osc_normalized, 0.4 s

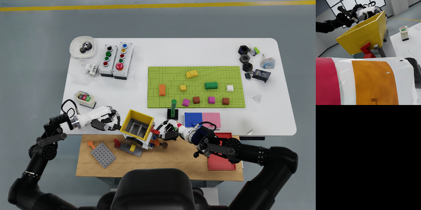R 349 -2 183, 0 100 -8, 90 -3 -44, 21, tips -71 113 181, -80 164 200, -69 120 145, -87 120 134, -108 124 127. L 363 161 215, -52 -83 -21, 85 -50 -14, 17, tips -1 144 170, 5 186 182, 17 144 132, 32 153 122, 53 161 116. Camera 19 -29 1207, 41 2 -91, 2 -100 -2

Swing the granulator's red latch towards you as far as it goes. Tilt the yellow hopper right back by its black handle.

[-0.040, 0.015, -0.027, 0.000, 0.000, 0.000, 0.91, 0.000, 0.000, 0.000, 0.000, 0.000, 0.000, 0.000, 0.000, 0.000, 0.000, 0.000, 0.000, 0.000, 0.000, 0.000, 0.000, 0.000, 0.000, 0.000, 0.000, 0.000, 0.90, 0.000, 0.000, 0.000, 0.000, 0.000, 0.000, 0.000, 0.000, 0.000, 0.000, 0.000, 0.000, 0.000, 0.000, 0.000]
